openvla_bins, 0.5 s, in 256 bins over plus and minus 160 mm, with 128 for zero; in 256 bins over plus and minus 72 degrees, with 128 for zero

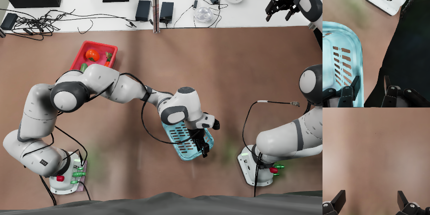R 553 -419 971, 2 44 90, 100 -7 1, 88. L 200 218 991, 29 83 47, 36 37 -86, 45. Camera 1182, 1 -40 -92

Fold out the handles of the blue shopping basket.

128 128 128 128 128 128 255 124 111 110 137 124 130 132
